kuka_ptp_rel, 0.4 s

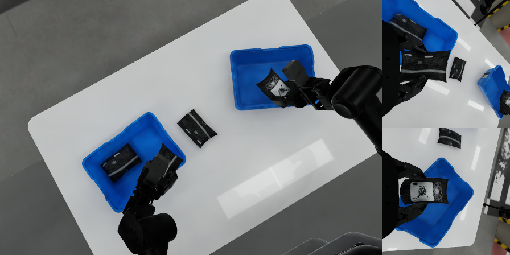R joints -15 -37 6 -107 -44 88 -4, 466 -310 118, 40 12 -91, 30 -95 1, 63. L joints -9 39 -24 -117 -15 62 -58, 425 180 119, 26 -40 -88, -85 -52 -1, 70. Camera 365 109 1167, 13 -7 -99, -48 -87 0

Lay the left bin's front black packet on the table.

R: PTP_REL {A1 12.91, A2 4.70, A3 -11.41, A4 -8.51, A5 -26.37, A6 0.40, A7 -31.65}
R: GRIP(22.8)
L: PTP_REL {A1 11.10, A2 -10.11, A3 5.84, A4 -11.99, A5 -4.07, A6 13.69, A7 11.09}
L: GRIP(29.8)
